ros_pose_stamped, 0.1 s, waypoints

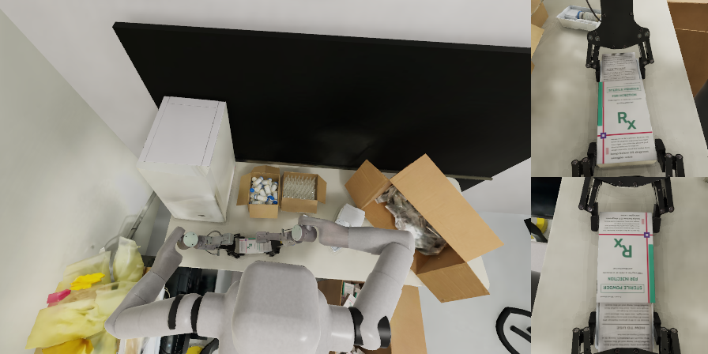R 261 19 25, -6 52 -85, 99 11 0, 64. L 249 147 26, 8 -81 -58, -100 -9 0, 70. Camera 60 40 1164, 44 1 -90, 6 -100 2
right_pose: {position: {x: 0.2614, y: 0.0190, z: 0.0252}, orientation: {x: -0.643, y: -0.715, z: -0.181, w: 0.203}}
right_gripper: {position: 0.0637}
left_pose: {position: {x: 0.2486, y: 0.1470, z: 0.0256}, orientation: {x: 0.656, y: -0.599, z: 0.339, w: 0.308}}
left_gripper: {position: 0.0697}

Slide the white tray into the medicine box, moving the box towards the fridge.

right_pose: {position: {x: 0.2620, y: 0.0190, z: 0.0254}, orientation: {x: -0.641, y: -0.713, z: -0.191, w: 0.211}}
right_gripper: {position: 0.0700}
left_pose: {position: {x: 0.2486, y: 0.1470, z: 0.0256}, orientation: {x: 0.656, y: -0.598, z: 0.340, w: 0.309}}
left_gripper: {position: 0.0570}
